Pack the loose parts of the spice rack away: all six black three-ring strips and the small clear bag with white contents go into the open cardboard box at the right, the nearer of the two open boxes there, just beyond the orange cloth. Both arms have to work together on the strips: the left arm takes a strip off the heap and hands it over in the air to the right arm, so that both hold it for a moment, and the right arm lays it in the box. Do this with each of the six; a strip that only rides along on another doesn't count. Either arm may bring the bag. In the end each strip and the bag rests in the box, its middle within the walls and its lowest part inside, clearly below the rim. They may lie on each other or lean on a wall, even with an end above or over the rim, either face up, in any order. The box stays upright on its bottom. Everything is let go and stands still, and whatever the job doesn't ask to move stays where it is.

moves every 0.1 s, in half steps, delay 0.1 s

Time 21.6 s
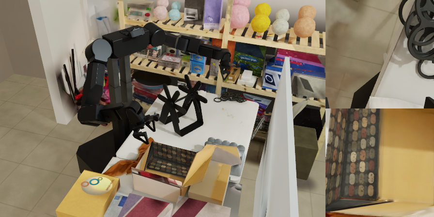C534 R489751556548587485470500405099e400742593 L613775755500600500496500400078e544718792

B516513492
B516513492
B516513492
B516512492
B516512492
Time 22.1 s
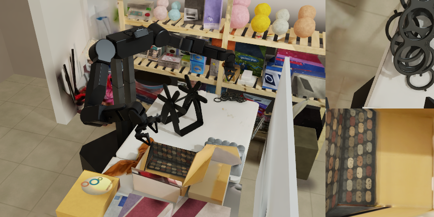C534 R492751554547587484468500405099e404742592 L620775750500600500494500400078e552718788

B516512492
B516513492
B516513492
B516513492
B516513492
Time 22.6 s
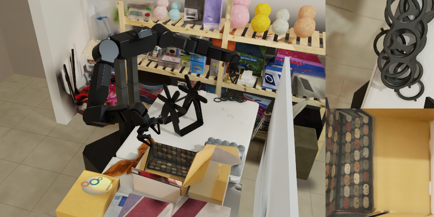C534 R495751551547587483466500406099e407742591 L627775745500600500492500400078e559718784

B516513492
B516513492
B512510494
B508507497
B505504498
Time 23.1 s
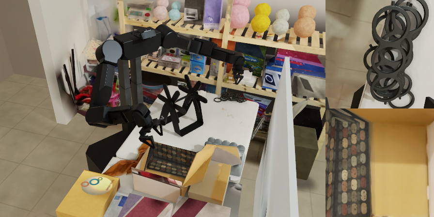C534 R497751549547587482465500406099e410742591 L633775740500600500490500401078e566718780

hold
hold
hold
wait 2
L497510498502500501500
L497518495504498501500
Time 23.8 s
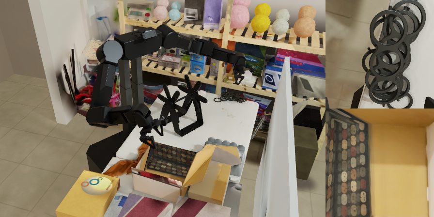C534 R498751548547587482465500407099e411742590 L634775739500600500490500401078e568718779

L489542489509498505500e518488486
L482558481511498506500e525492479
L478570493518500506500
L489572491515498504500
L485574490506496505500
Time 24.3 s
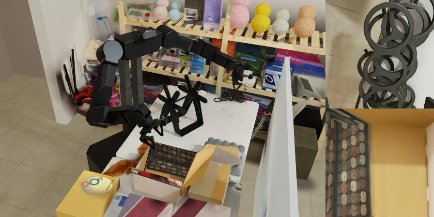C534 R498751548547587482464500407099e411742590 L631786737499599510491510401078e571718776

L478576495502496507500e510516477
L488552506503498505500e514496486
L500528513506500502500
L514506511
L507504508
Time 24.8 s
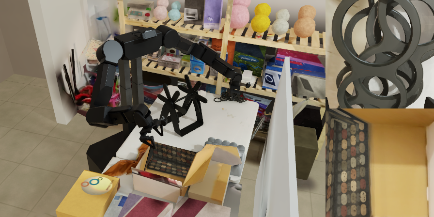C534 R498751548547587482464500407099e411742590 L628800736495599512492512401078e573722771

L503502502e508488496
Le510488497
L503496505
L508494506
L506496505
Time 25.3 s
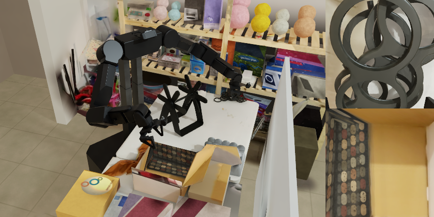C534 R498751548547587482464500407099e411742590 L628801735495599511492511401078e573721770

L505496504
L503496502
hold
hold
hold
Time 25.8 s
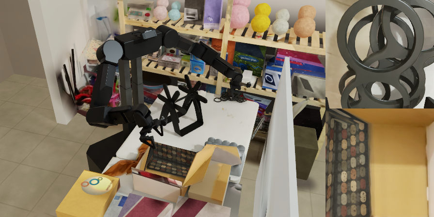C534 R498751548547587482464500407099e411742590 L629801736496599512492512401078e574721770

hold
L500502500
L500504500
L500502500500500500462
L498502499500500500462
L497502498499500502477
L497502498499500502490
L498502499500500500490
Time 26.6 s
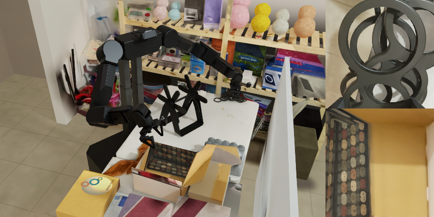C534 R498751548547587482464500407099e411742590 L629801736496599512493512401051e574720770

L498502499500500500490
L497492498
L498482496
L501458496e514456511
L504436495e519438515
L512422501504508495490
L502432494
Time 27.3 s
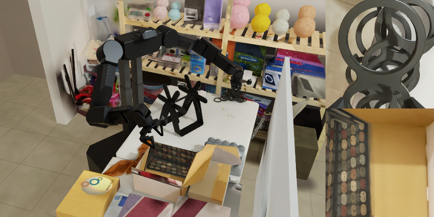C534 R498751548547587482464500407099e411742590 L630793736496599512493512401051e576713772

L495454491
L497466495e510458503
L497482498e510468500
L502488507506504499490
hold
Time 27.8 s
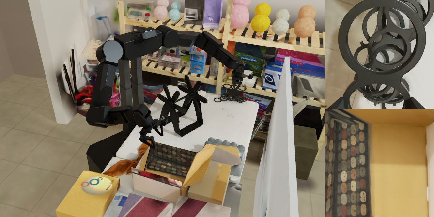C534 R498751548547587482464500407099e411742590 L630783735496599511493511401051e578705774

hold
hold
hold
hold
hold
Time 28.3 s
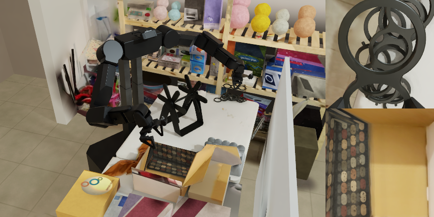C534 R498751548547587482464500407099e411742590 L630783735496599512492512401051e578704774

R502494501504500498500 L498488493
R503488502504498495500 L496476489
R511474509509496489500e485470480 L493448474493504499490
R514460511511494486500e481460475 L494420465489508501490e509432507
R508450506507492488500 L491394450486512502490e511412506
R519442518514492478500 L489380440484514500490
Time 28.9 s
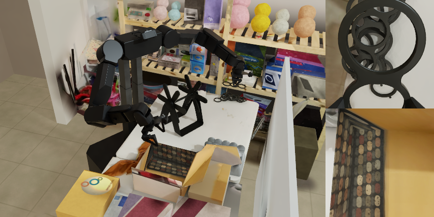C534 R501747552554584492469511405099e410738588 L627773729493600506490505401051e579698775

R530442526516490477495e498474483 L476382415475520503490
R541440535515488474495e500470480 L473386405469522504490
R534450534512488479491 L472390397468522502490
R531456535514490478494 L471392391466522501490e507494491
R541456542519488476494e509488489 L465404383460524502490e512510481
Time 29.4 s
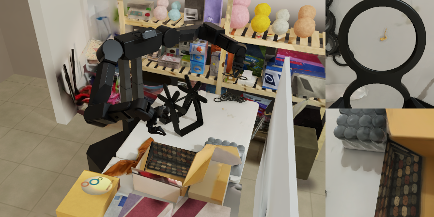C534 R509735559569571510482531407090e411735585 L621745708487598485475482405051e580688774

R550452550519486472500e511484486 L457418390463526504490
R541462542513488480500 L453426385459528506490
R538462540516490480500 L452424373456532504490
R548460548518488474500e527504498 L450428379456532504490e528536445
R552458551519486472500e530504498 L453428379455532503490
